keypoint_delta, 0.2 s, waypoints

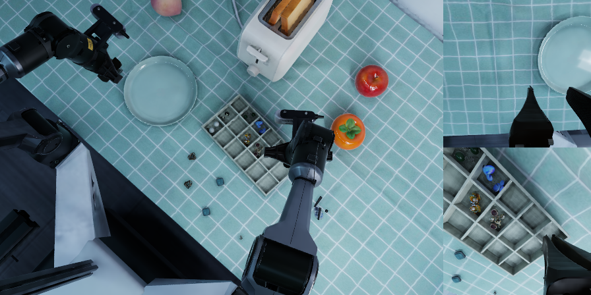R 158 982 156, -1 100 -3, 100 1 -7, 5. L -258 908 364, 16 97 16, 72 0 -69, 48. Camera 1030, -1 98 19, 100 1 0

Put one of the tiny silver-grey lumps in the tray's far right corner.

R500506501507500501498500502 L500500500503500497497500503
